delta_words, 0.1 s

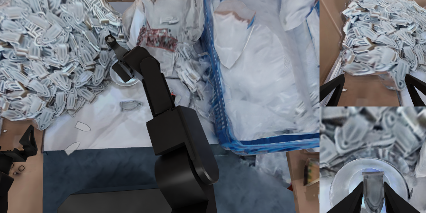R -84 640 322, -27 90 33, 71 -4 71, 32. L -409 614 94, -6 35 94, 100 1 6, 99. Camera 685, 5 96 27, 100 -5 0

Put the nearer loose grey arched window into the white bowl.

R left 5 up 3 away 1 ccw 1 close 3 L right 0 open 1
